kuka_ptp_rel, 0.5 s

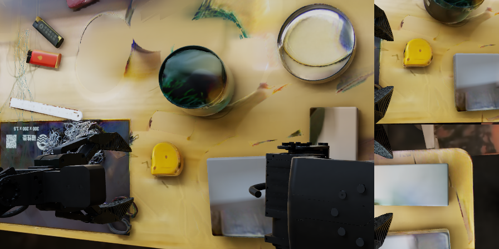R joints -23 -36 64 -102 65 -30 76, 243 -101 9, 0 0 -100, 2 100 0, 86. L joints -41 68 -86 -131 16 55 -25, 236 206 52, 2 -22 -97, -100 -6 -1, 74. Camera 297 -196 718, 3 42 -91, 1 -91 -42

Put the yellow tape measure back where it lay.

R: GRIP(85.9)
L: PTP_REL {A1 1.62, A2 -8.61, A3 1.98, A4 6.23, A5 -2.44, A6 1.26, A7 -2.01}
L: GRIP(81.6)
